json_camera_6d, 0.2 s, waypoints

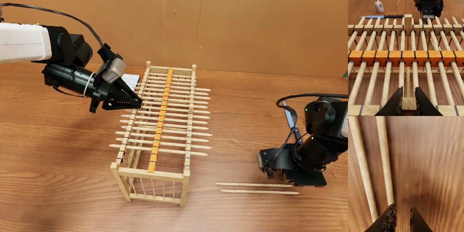R 298 162 520, 0 62 78, 3 -78 62, 14. L -93 -33 472, 90 36 26, -11 75 -65, 12. Camera 523, 2 -66 -75
{"right": {"position": [0.298, 0.162, 0.520], "rotation": [-0.999, -0.025, 0.024, 0.035, -0.783, 0.622], "gripper": 0.014}, "left": {"position": [-0.093, -0.033, 0.472], "rotation": [0.428, -0.559, -0.710, -0.109, 0.748, -0.655], "gripper": 0.012}}

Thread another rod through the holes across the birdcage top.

{"right": {"position": [0.301, 0.172, 0.517], "rotation": [-1.000, -0.019, 0.015, 0.024, -0.774, 0.633], "gripper": 0.014}, "left": {"position": [-0.092, -0.029, 0.478], "rotation": [0.433, -0.567, -0.701, -0.114, 0.736, -0.667], "gripper": 0.000}}
